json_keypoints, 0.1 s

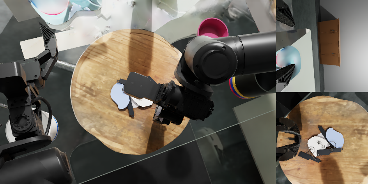R 196 -48 73, 1 0 -100, 76 -65 1, 23. L 485 232 219, 96 -11 -24, -12 -99 -1, 95. Camera 203 141 867, 7 -18 -98, -32 -94 15
{"right": {"points": [195.4, -47.3, 193.4, 179.9, -33.8, 73.3, 212.4, -61.5, 73.5]}, "left": {"points": [369.4, 245.3, 248.0, 478.2, 174.9, 218.0, 491.8, 288.7, 219.4]}}

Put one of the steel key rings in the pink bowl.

{"right": {"points": [175.9, -56.9, 180.2, 164.3, -46.4, 60.2, 187.9, -67.5, 60.2]}}
